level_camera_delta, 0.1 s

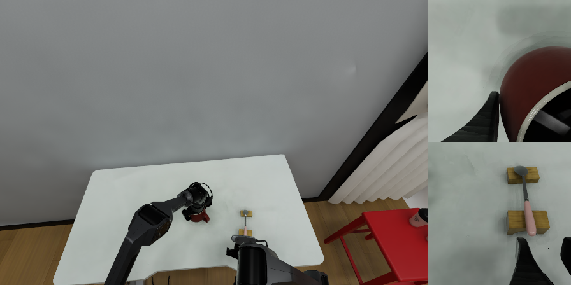R 99 944 258, 8 66 75, 99 0 -11, 35. L -115 992 413, -14 99 8, 79 6 61, 91. Camera 1039, -2 76 65, 100 3 0

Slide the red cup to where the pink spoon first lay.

R504494496498502499501 L460472547506526497487
